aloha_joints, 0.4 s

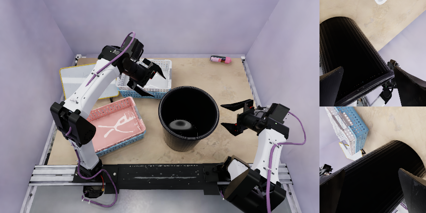R joints -36 54 40 -46 -49 45, 229 -289 165, 70 41 -58, -57 -16 -80, 92. L joints -29 106 113 -70 21 -80, 325 19 253, 18 -51 -84, 67 -56 48, 89. Camera -110 11 857, 48 -1 -87, 0 -100 0
[-0.510, 1.851, 1.970, -1.215, 0.361, -1.404, 0.95, -0.620, 0.941, 0.692, -0.807, -0.848, 0.790, 0.99]

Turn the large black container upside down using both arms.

[-0.511, 1.818, 1.919, -1.388, 0.363, -1.583, 0.95, -0.661, 0.956, 0.710, -1.003, -0.960, 0.789, 0.99]
